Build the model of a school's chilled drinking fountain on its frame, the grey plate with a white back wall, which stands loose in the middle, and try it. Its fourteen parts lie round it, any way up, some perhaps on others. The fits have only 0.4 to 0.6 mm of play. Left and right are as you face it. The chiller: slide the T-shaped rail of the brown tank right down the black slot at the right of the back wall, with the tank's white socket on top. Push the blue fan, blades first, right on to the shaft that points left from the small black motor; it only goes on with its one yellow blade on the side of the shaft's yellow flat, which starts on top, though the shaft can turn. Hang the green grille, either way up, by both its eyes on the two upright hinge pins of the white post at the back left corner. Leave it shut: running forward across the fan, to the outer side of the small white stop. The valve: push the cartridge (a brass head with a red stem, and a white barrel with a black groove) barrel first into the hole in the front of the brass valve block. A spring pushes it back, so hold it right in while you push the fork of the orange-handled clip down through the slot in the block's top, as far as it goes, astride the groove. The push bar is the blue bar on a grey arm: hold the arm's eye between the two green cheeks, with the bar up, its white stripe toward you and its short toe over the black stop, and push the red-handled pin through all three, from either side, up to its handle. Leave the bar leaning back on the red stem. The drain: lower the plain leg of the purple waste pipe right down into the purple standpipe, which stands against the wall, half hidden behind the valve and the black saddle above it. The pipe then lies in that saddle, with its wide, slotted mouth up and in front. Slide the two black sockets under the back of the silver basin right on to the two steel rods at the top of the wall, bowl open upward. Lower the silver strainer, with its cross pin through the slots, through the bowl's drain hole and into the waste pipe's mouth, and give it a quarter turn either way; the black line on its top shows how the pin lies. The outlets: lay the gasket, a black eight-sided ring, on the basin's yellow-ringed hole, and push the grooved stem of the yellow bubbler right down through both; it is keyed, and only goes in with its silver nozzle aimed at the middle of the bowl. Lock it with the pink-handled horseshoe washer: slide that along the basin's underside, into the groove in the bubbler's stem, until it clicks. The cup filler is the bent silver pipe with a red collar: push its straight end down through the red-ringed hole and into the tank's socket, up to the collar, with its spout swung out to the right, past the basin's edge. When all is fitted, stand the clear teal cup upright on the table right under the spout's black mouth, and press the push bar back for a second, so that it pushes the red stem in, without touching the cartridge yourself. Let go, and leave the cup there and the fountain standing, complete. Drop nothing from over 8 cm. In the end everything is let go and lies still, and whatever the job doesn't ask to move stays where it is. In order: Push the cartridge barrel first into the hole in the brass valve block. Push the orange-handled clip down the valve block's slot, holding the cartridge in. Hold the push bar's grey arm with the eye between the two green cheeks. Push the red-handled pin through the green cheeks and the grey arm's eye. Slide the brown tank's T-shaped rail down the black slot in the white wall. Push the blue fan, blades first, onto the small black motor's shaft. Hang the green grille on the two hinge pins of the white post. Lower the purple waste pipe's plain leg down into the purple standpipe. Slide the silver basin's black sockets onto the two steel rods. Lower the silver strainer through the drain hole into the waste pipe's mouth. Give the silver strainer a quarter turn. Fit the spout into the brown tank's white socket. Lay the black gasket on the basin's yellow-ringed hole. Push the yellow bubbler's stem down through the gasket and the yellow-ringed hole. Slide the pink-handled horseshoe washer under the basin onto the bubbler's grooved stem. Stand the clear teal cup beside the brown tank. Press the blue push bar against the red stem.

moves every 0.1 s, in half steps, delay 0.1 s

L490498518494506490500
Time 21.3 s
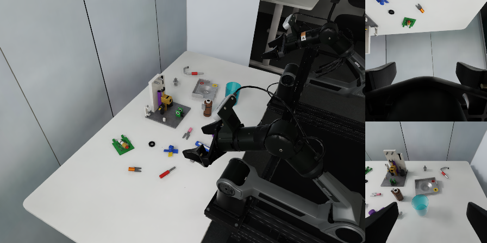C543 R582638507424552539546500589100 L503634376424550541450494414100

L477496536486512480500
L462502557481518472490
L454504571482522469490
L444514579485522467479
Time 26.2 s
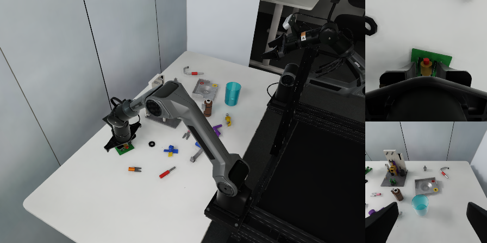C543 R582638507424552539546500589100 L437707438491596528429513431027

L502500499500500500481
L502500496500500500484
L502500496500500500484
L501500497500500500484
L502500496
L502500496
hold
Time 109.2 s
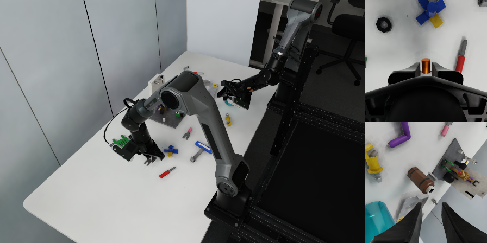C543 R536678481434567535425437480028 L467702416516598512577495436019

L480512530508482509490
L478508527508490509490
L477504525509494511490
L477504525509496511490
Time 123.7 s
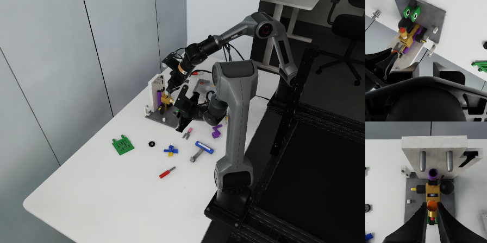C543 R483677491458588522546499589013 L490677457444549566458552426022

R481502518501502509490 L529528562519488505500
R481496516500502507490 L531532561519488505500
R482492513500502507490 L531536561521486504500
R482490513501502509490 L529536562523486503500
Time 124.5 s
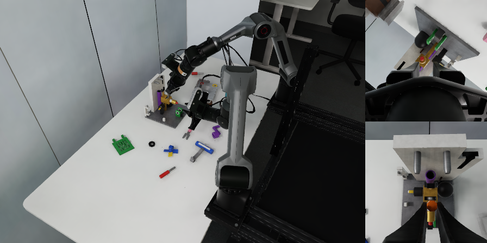C543 R482679492457587523547499588013 L499690477434533568462563432022

R491492501 L488516542518488499500
R495494499 L480508537515490498500
R497494499 L472500531513492499500
R497496499 L466496525512494500500
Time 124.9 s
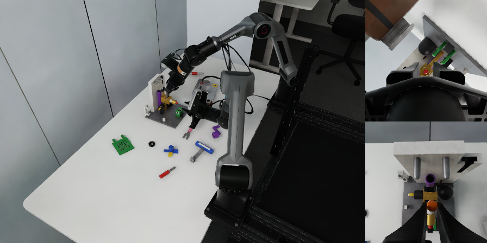C543 R481679493456587523547500588013 L498694485432528567466569436022

L468494516508494502500
L477492516505498501500
L488494512
L494494510
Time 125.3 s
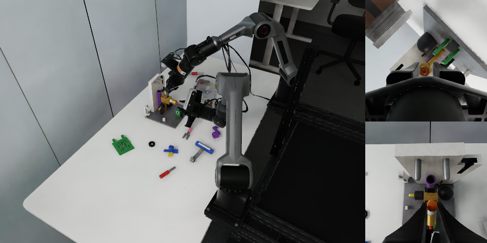C543 R480678493455587523547501588013 L493694486429526566468571437022

L500496507
L501498506
L501498506
L501498506
L500500504
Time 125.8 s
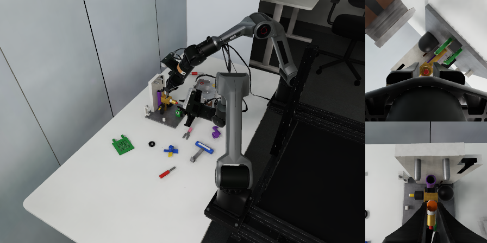C543 R480678493455587523547501588013 L493693487429525566468571438022

hold
hold
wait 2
L491500505
L484500509
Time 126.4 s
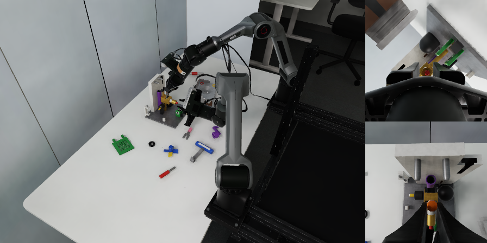C543 R480678493455587523547501588013 L493693488430525566467572438022

L482500508
L490502506498500501487
L497504502497500499487
L500504500497500499494
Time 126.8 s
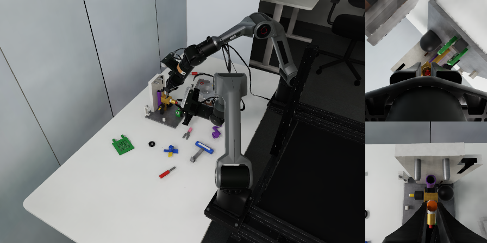C543 R480678493455587523547501588013 L490693489429524566467572439013

hold
hold
hold
L497500502
L493500504
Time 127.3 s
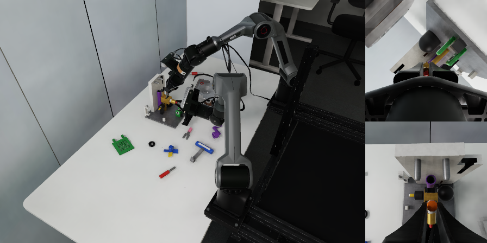C543 R480678493455587523547501588013 L490693489429525566467571438009

L490500506
L486500508
L483498507
L482496506
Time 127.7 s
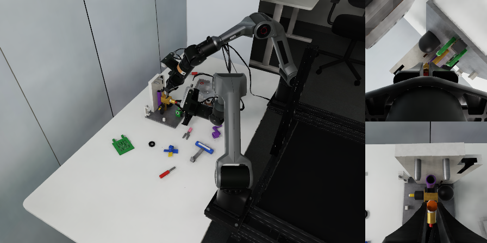C543 R480678493455587523547501588013 L490693490429525566467571438009

L485496502501498502500
L488494500
L490494499
L490494499
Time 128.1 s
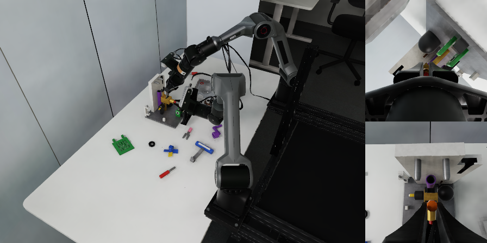C543 R480678493455586523547501588013 L489693490430526566467571438009

L490494499
L490494499
L490494499
L490494499
L490496499
L491496501
L491496501
L493496500
L493496500
L493496500
L495496499
L495496499
L495496499
L495496499
L496498498
L496498498
L497498499
L497498499
L497498499
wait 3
R498500501
R495502503
R497506502
R499512503
R499514503
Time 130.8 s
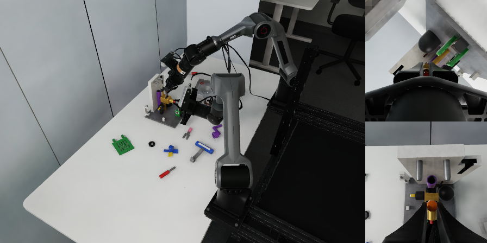C543 R480678493455586523547501588013 L488693490430525566467571438009

R500512504
R502510503
R502510503
R502510503
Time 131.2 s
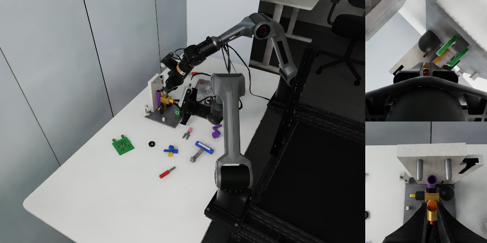C543 R480678493455586523547501588013 L488693490430525566467571438009

R502512503
R502514503
R504514502
R504516502
R504518502
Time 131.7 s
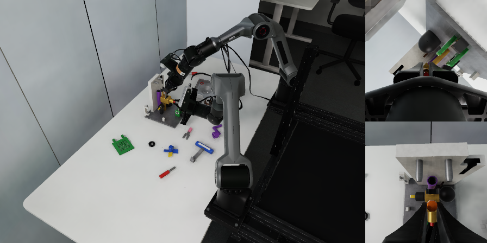C543 R479679493454586523547501588013 L488693490430525566467571438009

R505518501
R507516500
R507514500
R508514502
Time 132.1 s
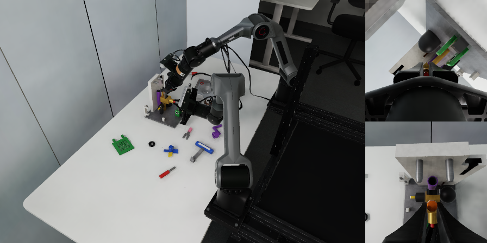C543 R479680493454586523547502588013 L488693490429525566467571438009

R508514502
R508514502
R507514500
R507512500
R507512500
R507512500
R505510501
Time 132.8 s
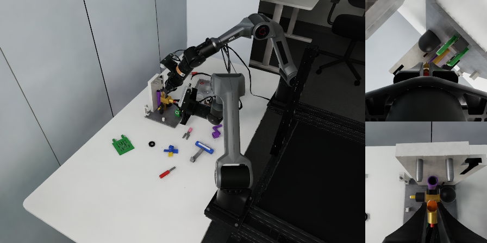C543 R479680493454586523547502588013 L488693490429525566467571438009

R504508500
R503508501
R503508501
R503508501
R503506501
R503506501
R503506501
R503506501
R503506501
R503506501
R503506501
R503506501
R503504501
R503506501
hold
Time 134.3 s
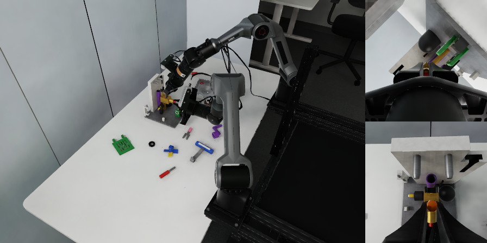C543 R480682493455586523547501589013 L488693490429525566467571438009

R499486498
R496482498
R499484498
R497496499
R496508500
R497512499
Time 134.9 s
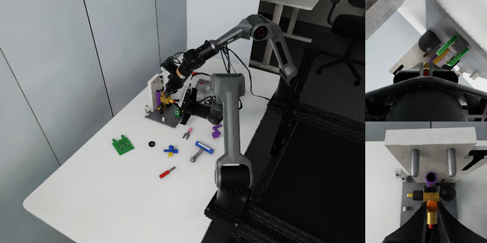C543 R480683493455587523547501588014 L488693490429525566467571438009

R496514498
R497514499
R498512501
R500514500503498498490
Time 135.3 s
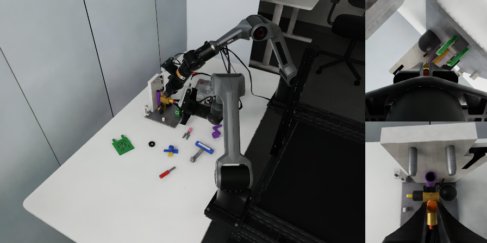C543 R480684493455586523548502588014 L488693490429525566467571438009

R504518500502498496490
R505520501
R505520501501498495490
R505518501
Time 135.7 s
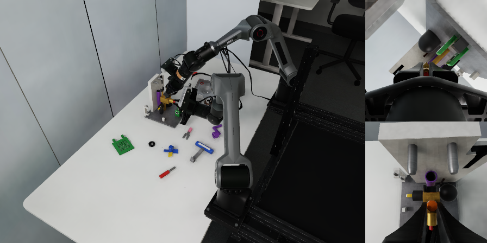C543 R480685493455586523547501588013 L488693490429525566467571438009

R504516500
R501508497502500499490
R496500498501498502490
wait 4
R497500499
hold
R503508501501500497490
R507518500501500495490
R510522501501500495490
R510526501500500493490
R510524501500502493490
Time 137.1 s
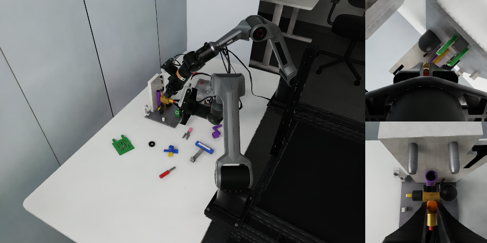C543 R480685493455586523547501588014 L488693490429525566467571438009

R510524501500502493490
R502510499499500498490
R495496499499500503490
R496498498
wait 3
R498498501500500500514 L501500502500500500511
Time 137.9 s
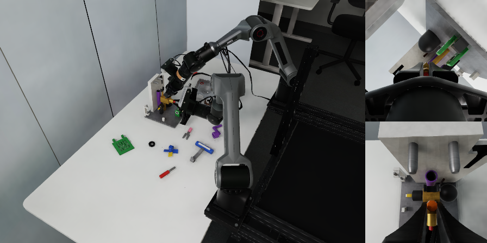C543 R480685493455586523547500588014 L488693490429525566467571438009

R498496501500500500510 L504502502500502500511
R498496501500500500507 L509502499500502500507
R497494499 L515504498
R496492498 L519506493
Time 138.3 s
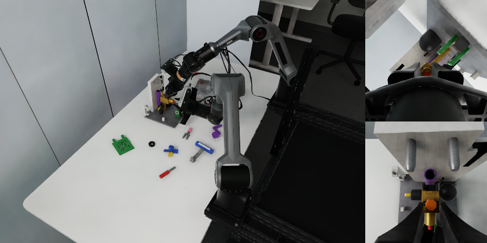C543 R480686493456587524547500588023 L488693490429524566467572438020

R496492498 L524506493
R495492499 L524508493
R495492499 L523512496496504498500
R496494498 L524514498494506497500
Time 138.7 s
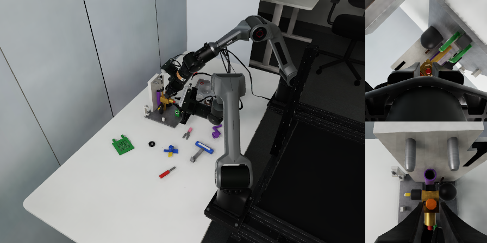C543 R480686494456587524547500588023 L488692490428522566467572439020

R495494499 L524516498494506497500
R496494498 L524516498494506497500
R497494499 L524516498494506497500
L522516499494506497500
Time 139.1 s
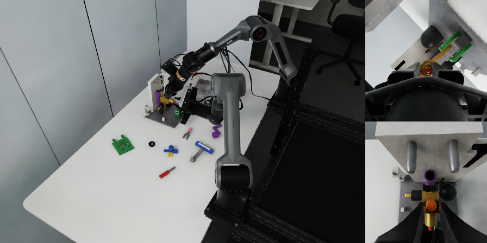C543 R480685494456586524547500588023 L488691490428522566467572439020

L519516501494504497500
L517514502495504496500
L512512500
L504508500
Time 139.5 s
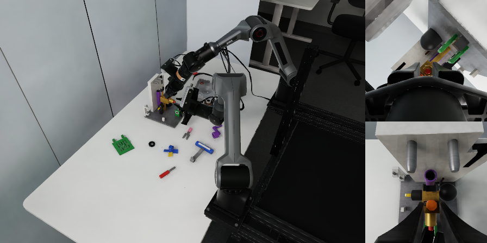C543 R480685493456586524547500588023 L490692489429524566467572439020

L503504501
hold
hold
hold
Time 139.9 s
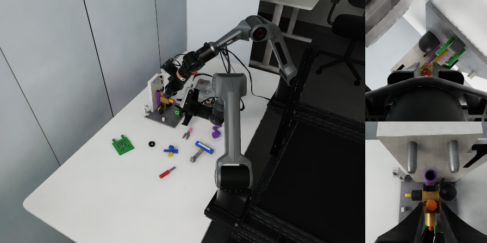C543 R480685493456586524547500588023 L490693489430525566467571438020

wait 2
L514500492
L529502483
L531502477
L522498478
L505490469498500501500
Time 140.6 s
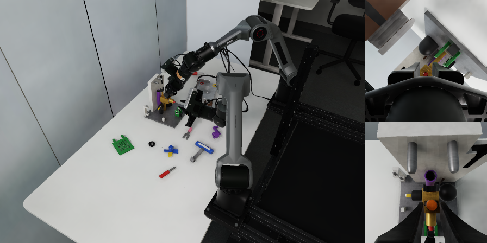C543 R480685493456586524547500588023 L495694487431527567467570437020

L495484459495500503500
L486482444490502503500
L482480437486502504500
L475480426481506504500
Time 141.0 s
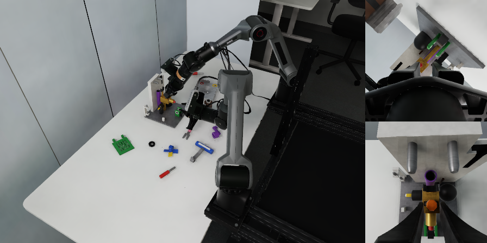C543 R480685493456586524547500588023 L495692480431530566466567434020

L468480421479510503500
L464484419474512503500
L461488421471514503500
R510486497 L458490427471516503500
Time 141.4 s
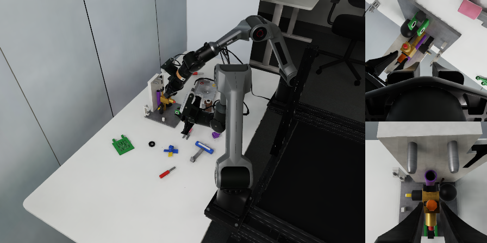C543 R480685493456586524547500588023 L490688466433537565463558428020

R518472494 L456492433471516503500
R526460489 L452490442471516505500
R535458484 L452488449472518507500
R539468472504490495500 L448484451473518509500
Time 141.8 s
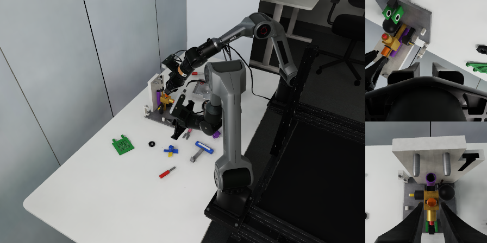C543 R481679493453585523547502588023 L482685455437546563456546423020

R541476462505480497500 L447482452473518509500
R535490449509466499500 L446476451474516511500
R529498439511456503500 L445474449475516512500
R522508431511448507518 L444470444473514513500
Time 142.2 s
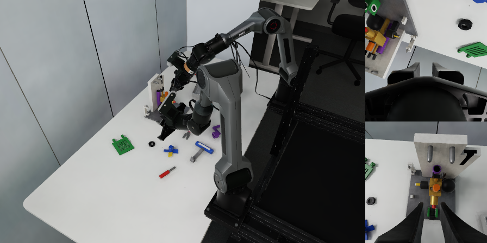C543 R486674487451585520537500593023 L472681447440551561448533421020

R520512431512444509518 L446468439474514515500
R520520428512440512523 L449466433472512516500
R523524424510438513515 L452466426472510516500
R529532416507436512523 L457470423471508514500
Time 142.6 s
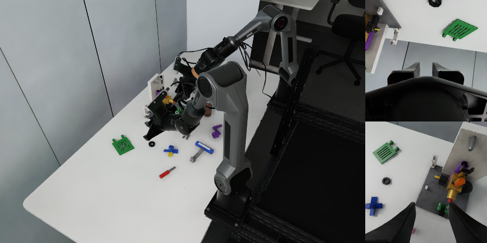C543 R489675476442581507508497600050 L463674437439554558441518421020

R535536410507432512517 L461472421470506513500
R549546402504430511525 L470480432476504510500
R558552397502426511517 L478486446481504507500
R569558397499428510520 L486496469489502504500
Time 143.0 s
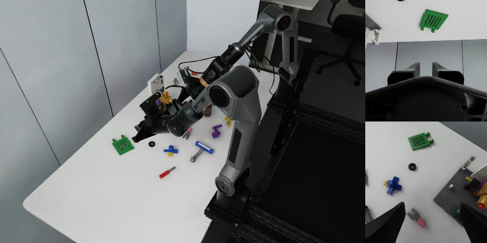C543 R495681462438578486472495596082 L456669426437557552438503422020

R578560399495432507512 L494500485494502501500
R583564408493438504506 L498502492
R584562418491444501500 L500502496
R580558430490450499500 L498502497
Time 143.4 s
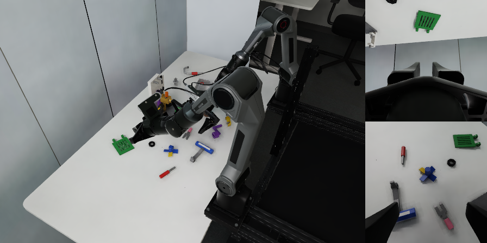C543 R506689447444574462440496580098 L456668423437558551437500422020

R575554438492456498500 L498504497
R556546453494468497500 L499504498
R543542466495478499500
R528530481496488498500
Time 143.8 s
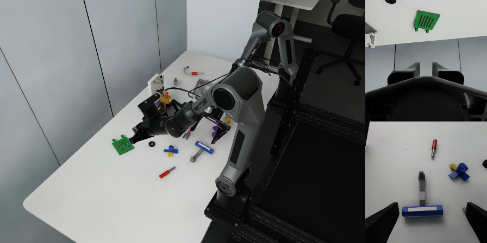C543 R515695439452571448426499567098 L455668423437558551437499423020

R522522490499492498500
R515514494
R514514496
R514514496
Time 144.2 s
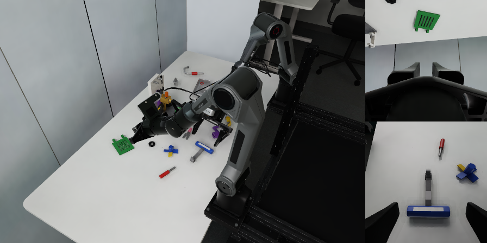C543 R517697437455570445422499563098 L455668423437558551437499422020

R512514497
R511512498
R506508499
R504504500
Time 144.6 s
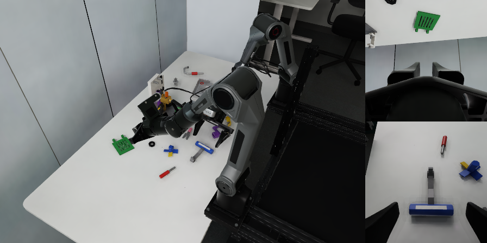C543 R518699436456571445422500562098 L455668423437558551437499422020

R502500499
hold
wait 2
R494514497
R489526493
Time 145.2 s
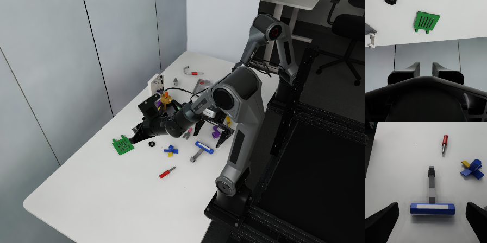C543 R519699436456571445422500562098 L455668423437558551437499422020

R485530490
R482516490
R482510490
R482508490
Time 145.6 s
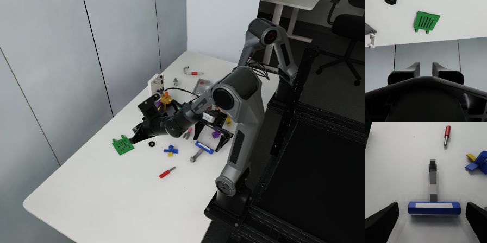C543 R518705436458572445422501562098 L455668423437558551437499422020

R482508490
R485506490
R485506490
R485508490
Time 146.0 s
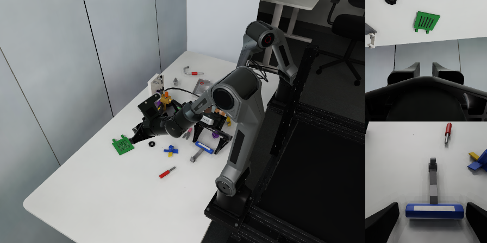C543 R518707435458572445422501562098 L455668423437558551437499422020

R486504492
R487500494
R488496495
R488494495499502505460
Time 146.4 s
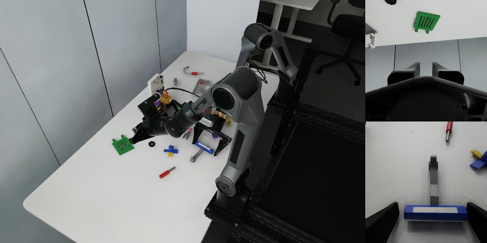C543 R517709434458572445422501562098 L455668423437558551437499422020

R488494495499502505460
R488494495498500504460
R492494498499500503460
R495494499498500501460
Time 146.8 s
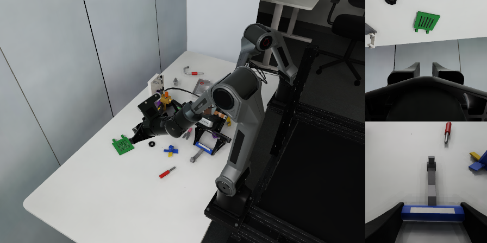C543 R516709434456571445422500563080 L455668423437558551437499422020

R496496500498500501460
R497496499
R497496499
hold
